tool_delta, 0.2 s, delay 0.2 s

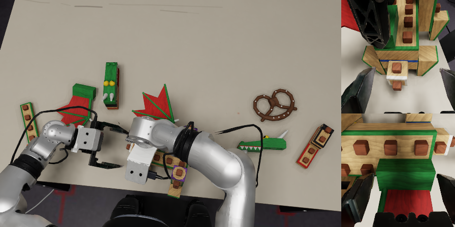R -42 800 177, 4 99 11, -96 1 27, 76. L -121 818 163, 88 46 -13, -20 10 -98, 77. Camera 919, 0 95 30, 100 0 0

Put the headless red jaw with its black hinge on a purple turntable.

R499500493500500500502 L500500500500500500501
